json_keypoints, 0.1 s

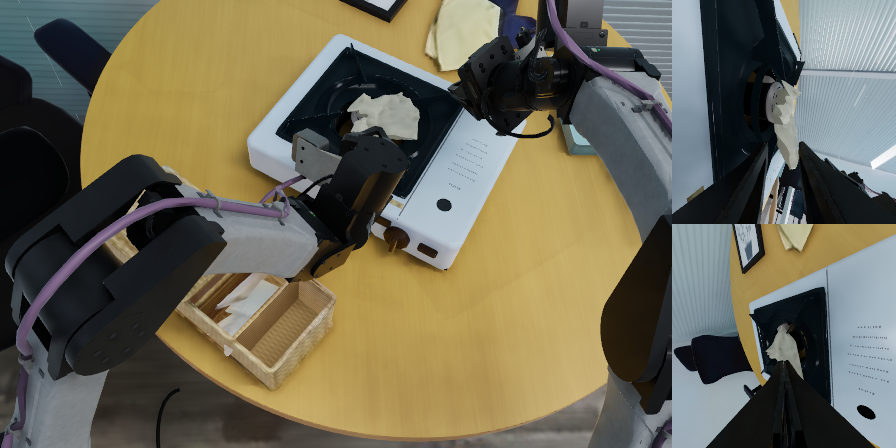R 532 -110 183, 50 50 -71, -38 -61 -70, 0. L 468 -14 123, 93 -12 -35, 35 -1 94, 30. Camera -17 6 749, 49 2 -87, 15 -99 6
{"right": {"points": [472.0, -169.6, 267.9, 535.9, -103.7, 189.9, 528.3, -115.9, 176.0]}, "left": {"points": [356.5, 0.6, 165.0, 476.8, -14.2, 146.7, 459.4, -13.6, 100.0]}}

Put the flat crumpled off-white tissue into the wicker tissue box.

{"right": {"points": [472.2, -169.5, 267.9, 536.1, -103.7, 190.0, 528.6, -115.9, 176.1]}, "left": {"points": [362.9, 1.4, 158.6, 483.1, -15.1, 140.8, 466.0, -14.1, 94.1]}}
